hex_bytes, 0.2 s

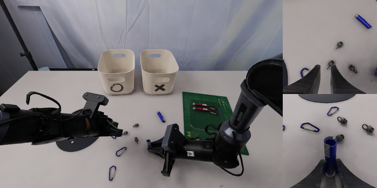R 40 469 229, -81 50 30, 35 1 94, 12. L -100 398 276, 42 74 52, 88 -18 -44, 14. Camera 493, 0 68 74, 100 0 0

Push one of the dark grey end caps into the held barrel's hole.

8087FF7FC800800800FFF7CF7D983574C81499ADDA
